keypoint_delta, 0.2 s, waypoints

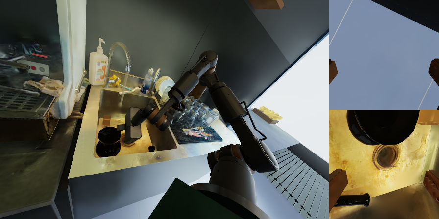R -14 461 399, -16 91 38, -33 -41 85, 60. L -401 899 -263, -35 90 27, 66 3 75, 72. Base. Head -55 45. Camera 457, 23 52 82, 91 -41 0

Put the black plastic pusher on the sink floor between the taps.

R498500500506501496502498504 L500500501 E501500
